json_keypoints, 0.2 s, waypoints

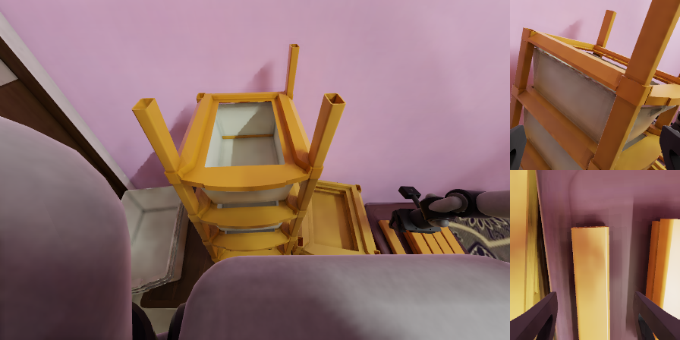R 353 -435 131, 26 -2 -97, -7 -100 1, 52. L 239 333 475, 73 -67 14, -67 -68 29, 90. Base. Camera 64 59 721, 69 1 -72, 0 -100 -1
{"right": {"points": [322.8, -432.3, 246.7, 355.8, -399.4, 130.4, 351.1, -471.2, 131.0]}, "left": {"points": [151.2, 413.4, 458.3, 202.2, 296.2, 491.3, 276.0, 370.6, 459.4]}, "base": [0.0, 0.0, 0.000]}

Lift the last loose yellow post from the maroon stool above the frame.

{"right": {"points": [323.6, -431.9, 242.4, 356.6, -398.8, 126.1, 351.8, -470.9, 126.7]}, "left": {"points": [151.1, 413.5, 458.3, 202.0, 296.3, 491.4, 275.9, 370.9, 459.3]}}
